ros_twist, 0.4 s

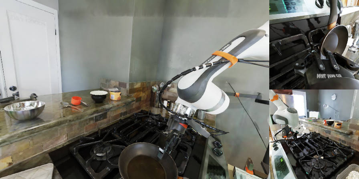R 354 120 80, 13 47 -87, 23 84 49, 33. Camera 230 501 417, 60 -78 -19, -78 -62 8

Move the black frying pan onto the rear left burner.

twist: {linear: {x: 0.000, y: 0.000, z: 0.001}, angular: {x: 0.00, y: 0.00, z: 0.00}}
gripper: {position: 0.033}
